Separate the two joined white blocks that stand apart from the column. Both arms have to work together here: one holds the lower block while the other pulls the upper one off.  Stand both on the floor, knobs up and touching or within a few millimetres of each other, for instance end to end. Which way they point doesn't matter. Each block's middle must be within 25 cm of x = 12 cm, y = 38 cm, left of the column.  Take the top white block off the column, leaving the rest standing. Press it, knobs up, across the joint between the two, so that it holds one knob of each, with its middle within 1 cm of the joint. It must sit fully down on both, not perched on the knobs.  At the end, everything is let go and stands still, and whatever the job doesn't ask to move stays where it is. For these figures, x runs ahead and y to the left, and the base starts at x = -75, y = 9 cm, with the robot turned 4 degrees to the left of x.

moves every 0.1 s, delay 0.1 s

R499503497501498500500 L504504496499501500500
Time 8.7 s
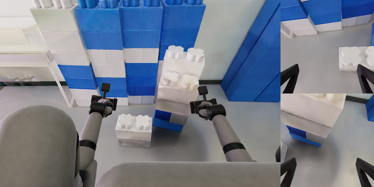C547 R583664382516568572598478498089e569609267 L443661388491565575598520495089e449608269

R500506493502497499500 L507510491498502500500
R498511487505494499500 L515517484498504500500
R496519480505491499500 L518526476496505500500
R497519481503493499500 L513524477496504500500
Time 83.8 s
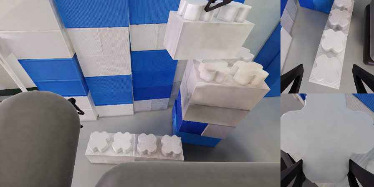C546 R563535395446579527554509583059e592525301 L432644344574566515520500402075e420565264

R475478496502493500490
R467483494500491500490
R457484493499488501490e483476501
R467484494501491501490e488477499
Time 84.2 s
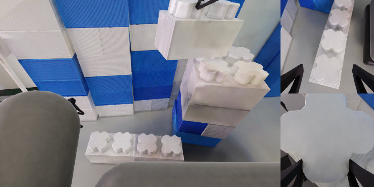C546 R552533393442579519546512588059e588520302 L432644344574566515520500402075e420565264

R471480496502492500490
R470480496502491500490
R460483493500489501490
R466485494501491501490e481479499
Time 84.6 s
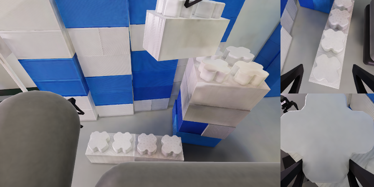C546 R541531391439579510535515592059e583515303 L432644344574566515520500402075e420565264

R468488493501492501490
R468490493502492500490
R468492493501492500490
R467502490502494501490e495494498
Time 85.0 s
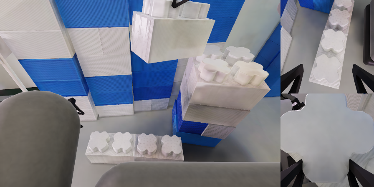C546 R530532389437578501525519595059e577512303 L432644344574566515520500402075e420565264

R470511489503496500490e506499497
R479511491503498500490
R490513495505501500490
R492522492505502500490
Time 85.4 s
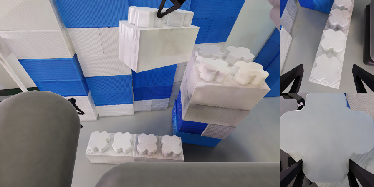C546 R518538384436577498519517597059e577515304 L432644344574566515520500402075e420565264

R490528490504502499490
R496519494e511508497
R495516495503502500490
R492516495505503500490
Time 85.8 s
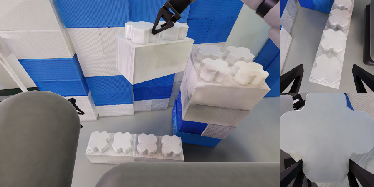C546 R515551381437577501521516597059e584523304 L432644344574566515520500402075e420565264

R488523491505503500490
R492517493
R495518493502501500490
R493520494504502499490
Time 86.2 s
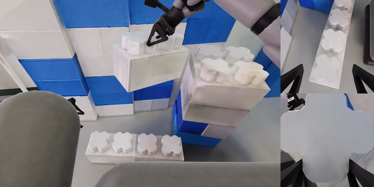C546 R511560378436577506523512596059e587531303 L432644344574566515520500402075e420565264

R488525490505502500490
R492516493503502500490
R493518493502502500490
R492520494504503499490
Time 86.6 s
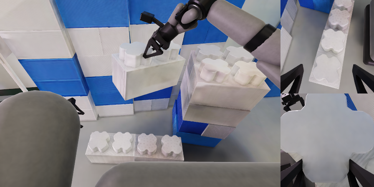C546 R508571375436576510526510596059e589539302 L432644344574566515520500402075e420565264

R487524490505502500490
R491516492
R491517493503501500490
R489518494505501500490
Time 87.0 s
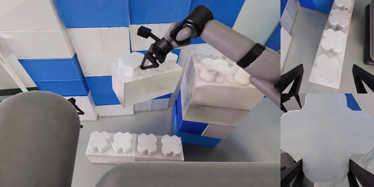C546 R505582372437576514530507595059e590548301 L432644344574566515520500402075e420565264

R487525491505501500490
R489517492503500500490
R489514494504501500490
R487514496506502501490
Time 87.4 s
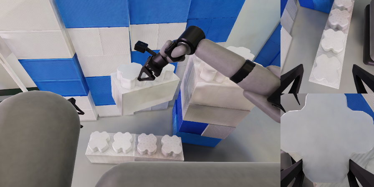C546 R503594368438577517532505595059e590556299 L432644344574566515520500402075e420565264

R483522492506501501490
R487517492
R489513493503501500490
R488512496506504500490
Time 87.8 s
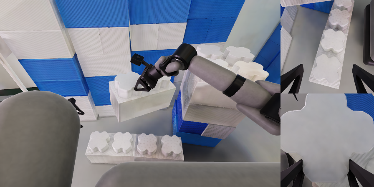C546 R499605365439576520534503594059e589564296 L432644344574566515520500402075e420565264

R484521491506504501490
R486515489
R490511490502503500490
R490510492504506499490
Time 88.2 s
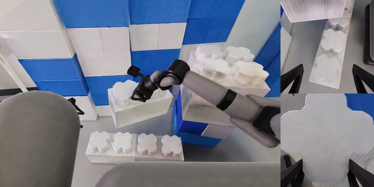C546 R496615361440576525539501592059e587572293 L432644344574566515520500402075e420565264

R486518484502507499490
R489513486500504500490
R491510487501506500490
R492509488502509499490
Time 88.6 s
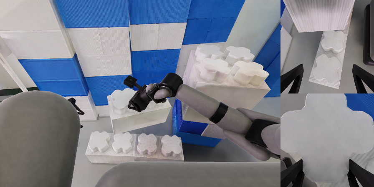C546 R493624355443577530546500589059e583580288 L432644344574566515520500402075e420565264

R488516480500510499490
R490511484500506499490
R490508486501506500490e484521482
R491509487502509499490e479525476
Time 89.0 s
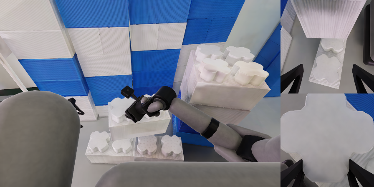C546 R490632347449579534556500583059e578589281 L432644344574566515520500402075e420565264

R489516481500511499490
R491511483499506500490
R492510488500506500490
R495511494502508499490e479516476
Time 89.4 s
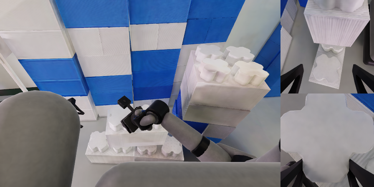C546 R488640340454580538565501576059e571598271 L432644344574566515520500402075e420565264

R493513491501507499490e476517472
R493510489499505500490
R495505495500503500490
R497501502503503500490
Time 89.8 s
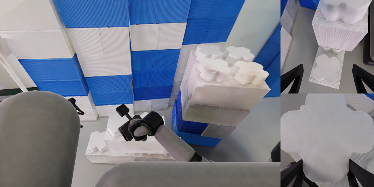C546 R486648334459582540571502570059e564603262 L432644344574566515520500402075e420565264

R498502503503503500490e489505487
R498500503502503500490e487505486
R496499501
R497496503
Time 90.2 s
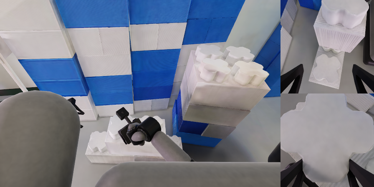C546 R486652333461582542574501568059e561605258 L432644344574566515520500402075e420565264

R499497506
R499497507503501501490e493501494
R499497508503501500490e492501494
R498495506
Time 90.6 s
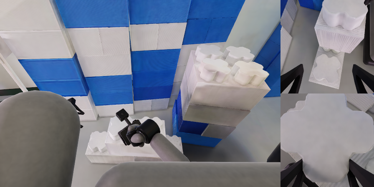C546 R486654333462582542574500567059e560606256 L432644344574566515520500402075e420565264

R497491506
R499491506
R499491507
R499491507
R499492507
R499492506
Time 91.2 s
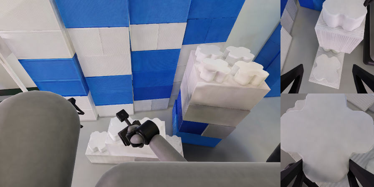C546 R486655333462582542575500567059e558606255 L432644343574566515520500402075e420565264

R499493504
R499495502
R499498501
hold
